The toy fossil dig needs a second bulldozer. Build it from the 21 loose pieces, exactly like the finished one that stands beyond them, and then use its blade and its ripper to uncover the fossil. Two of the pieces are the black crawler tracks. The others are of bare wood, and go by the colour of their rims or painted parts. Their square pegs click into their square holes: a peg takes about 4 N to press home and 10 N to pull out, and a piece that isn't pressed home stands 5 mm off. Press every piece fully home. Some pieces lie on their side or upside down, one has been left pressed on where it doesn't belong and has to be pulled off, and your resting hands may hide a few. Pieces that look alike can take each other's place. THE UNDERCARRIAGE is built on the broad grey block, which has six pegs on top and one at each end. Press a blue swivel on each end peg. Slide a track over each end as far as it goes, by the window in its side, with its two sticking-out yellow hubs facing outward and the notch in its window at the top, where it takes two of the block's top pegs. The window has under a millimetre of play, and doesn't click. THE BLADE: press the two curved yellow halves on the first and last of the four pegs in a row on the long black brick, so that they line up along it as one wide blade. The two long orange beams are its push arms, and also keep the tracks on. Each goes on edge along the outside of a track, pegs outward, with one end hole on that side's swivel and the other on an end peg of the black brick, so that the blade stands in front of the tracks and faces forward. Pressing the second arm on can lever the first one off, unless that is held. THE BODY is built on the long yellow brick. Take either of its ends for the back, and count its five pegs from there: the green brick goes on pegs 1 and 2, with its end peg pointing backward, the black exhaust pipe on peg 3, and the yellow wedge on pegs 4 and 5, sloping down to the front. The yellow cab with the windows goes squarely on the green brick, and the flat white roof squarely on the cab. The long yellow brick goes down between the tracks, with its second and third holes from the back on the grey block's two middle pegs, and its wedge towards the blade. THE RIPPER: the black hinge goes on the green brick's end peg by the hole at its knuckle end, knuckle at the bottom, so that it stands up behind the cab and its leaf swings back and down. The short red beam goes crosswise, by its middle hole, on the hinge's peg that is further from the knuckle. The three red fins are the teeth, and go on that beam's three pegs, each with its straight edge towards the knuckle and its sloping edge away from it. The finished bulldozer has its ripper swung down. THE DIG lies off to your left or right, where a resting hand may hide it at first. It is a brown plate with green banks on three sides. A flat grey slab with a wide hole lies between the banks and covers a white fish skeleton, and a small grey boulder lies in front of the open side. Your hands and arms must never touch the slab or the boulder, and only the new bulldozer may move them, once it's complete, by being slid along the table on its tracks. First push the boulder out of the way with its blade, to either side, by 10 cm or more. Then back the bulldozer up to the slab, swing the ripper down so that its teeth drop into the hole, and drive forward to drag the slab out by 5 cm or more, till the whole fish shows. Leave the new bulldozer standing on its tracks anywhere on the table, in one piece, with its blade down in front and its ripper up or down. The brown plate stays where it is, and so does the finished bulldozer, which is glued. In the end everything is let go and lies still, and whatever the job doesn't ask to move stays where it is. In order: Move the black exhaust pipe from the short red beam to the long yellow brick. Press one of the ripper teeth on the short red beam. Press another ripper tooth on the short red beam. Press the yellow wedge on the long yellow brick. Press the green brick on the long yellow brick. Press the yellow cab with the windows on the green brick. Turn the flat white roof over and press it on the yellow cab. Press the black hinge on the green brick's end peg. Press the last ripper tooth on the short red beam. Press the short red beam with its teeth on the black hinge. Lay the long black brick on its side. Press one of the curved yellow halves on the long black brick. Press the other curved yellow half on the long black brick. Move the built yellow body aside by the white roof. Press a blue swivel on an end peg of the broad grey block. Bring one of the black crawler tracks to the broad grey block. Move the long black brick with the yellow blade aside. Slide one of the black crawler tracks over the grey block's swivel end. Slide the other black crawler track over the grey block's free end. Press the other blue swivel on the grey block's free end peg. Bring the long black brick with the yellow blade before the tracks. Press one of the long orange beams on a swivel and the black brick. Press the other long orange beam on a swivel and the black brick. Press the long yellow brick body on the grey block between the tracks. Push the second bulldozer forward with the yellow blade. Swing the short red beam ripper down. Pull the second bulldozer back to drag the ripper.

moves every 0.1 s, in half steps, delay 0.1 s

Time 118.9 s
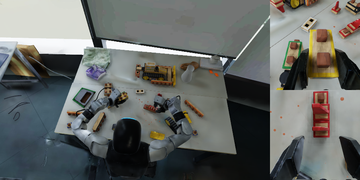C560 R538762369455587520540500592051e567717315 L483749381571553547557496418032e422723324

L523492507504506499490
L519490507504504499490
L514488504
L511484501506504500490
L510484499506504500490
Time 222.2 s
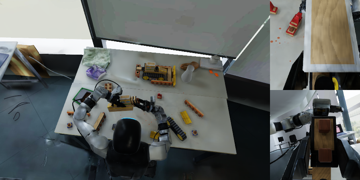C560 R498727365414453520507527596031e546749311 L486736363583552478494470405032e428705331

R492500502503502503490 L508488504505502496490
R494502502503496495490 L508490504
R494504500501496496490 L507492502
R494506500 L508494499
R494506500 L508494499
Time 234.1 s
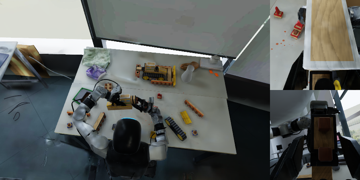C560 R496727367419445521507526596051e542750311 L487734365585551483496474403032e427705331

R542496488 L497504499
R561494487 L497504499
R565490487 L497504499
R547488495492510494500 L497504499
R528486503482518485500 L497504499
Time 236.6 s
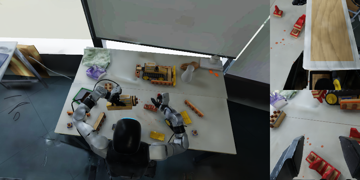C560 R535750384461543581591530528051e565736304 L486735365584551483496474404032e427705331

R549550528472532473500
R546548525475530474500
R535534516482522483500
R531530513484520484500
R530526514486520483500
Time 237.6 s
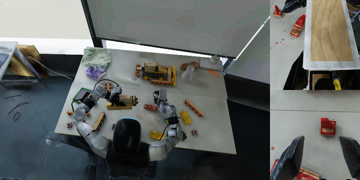C560 R543764391497568573600507497051e558735316 L486735365584551483496474404032e427705331

R518512509492514488500
R518510511490514489500
R517508507493512490500
R518504505496508495500
R515498501
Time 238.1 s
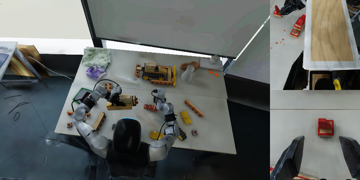C560 R544767393507572569600500490051e555735320 L486735365584551483496474404032e427705331

R511494503
R511494503
R511494503
R511494503
R511494503
R511494503
R511494503
R509494503
R505496503
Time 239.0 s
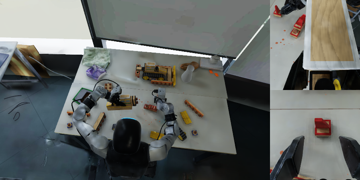C560 R545767393508573568599499489051e555735320 L486735365584551483496474404032e427705331

R503496501
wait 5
R502512518
R505528534
R508538537
R510542530
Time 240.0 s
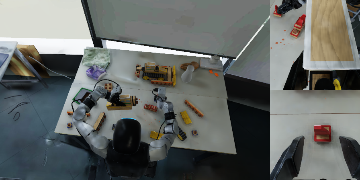C560 R546768396508572569599500488051e553733322 L486735364584551483496473404032e427705331

R507532523
R506526517
R503518510
R502512508
R500506506
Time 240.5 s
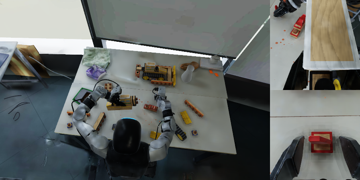C560 R547774400509573568599500487051e550732325 L486735364584551483496473404032e427705331

R499504503
R498502501499500498460
R498500501499500498460
R498500501499498498463
R496500501500498500470
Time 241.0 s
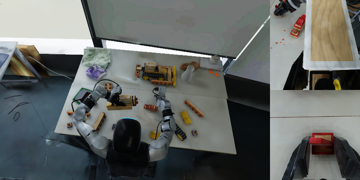C560 R548774401509573568599500487031e550732326 L486735364584551483496473404032e427705331

R496502501500498500470
R498502501499498498470
hold
hold
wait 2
R498486501
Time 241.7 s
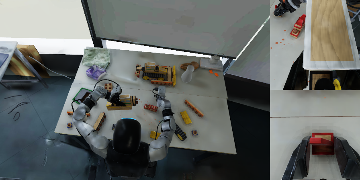C560 R547774401509573568599499488031e550731326 L486735364584551483496473404032e427705331

R498470501
R502458493501486502490
R504454486501470504490
R512458471501460502490
R511470456498456501490
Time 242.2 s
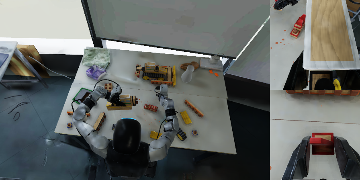C560 R550767400503572569600498497031e555728324 L486735364584551483496473404032e427705331

R520480443499456503490
R526486437499456503490
R530492436501456502490
R525494446503458501490
R517496463503470501490
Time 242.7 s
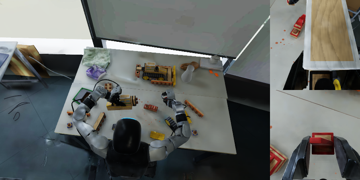C560 R556763388483573566597499526031e566723314 L486735364584551483496473404032e427705331

R515500470503474501490
R517506474501476502490
R523508474500478500490
R522508478502484499490
R520510483502488499490
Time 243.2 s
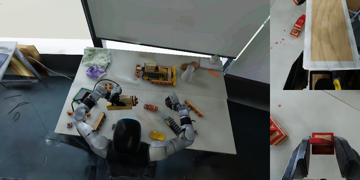C560 R559764380466573560588500548031e570721308 L486735364584551483496473404032e427705331

R515510489503488501490
R515512493500488500490
R514516491500486500490
R514516491500488500490
R513510494502492499490
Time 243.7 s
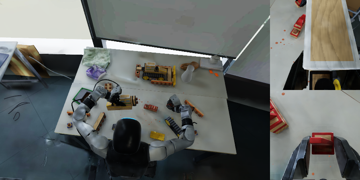C560 R560767378459572556581501558031e570721308 L486735364584551483496473404032e427705331

R511504496
R508500499
R508500499
R508500499
R508498499
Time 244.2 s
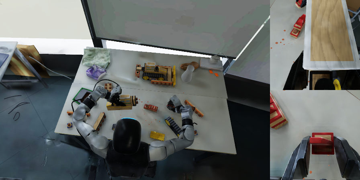C560 R561768377458572555579500561031e569722309 L486735364584551483496473404032e427705331

R508500499
R508500499
R508498499
R508500499
R508500499
R506500500
R506498500
R506498500
R510510499496502501490
R515520500494504502490
R516526499494504502490
R516524497
R512518498
R510514499
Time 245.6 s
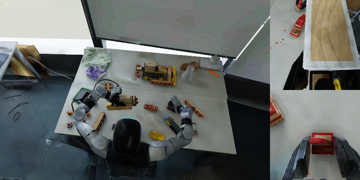C560 R561772377457573553579502561031e568724311 L486735364584551483496473404032e427705331

R508510498
R508508498
R508504498500504500521
R510504497500504500521
R509504495500504500518
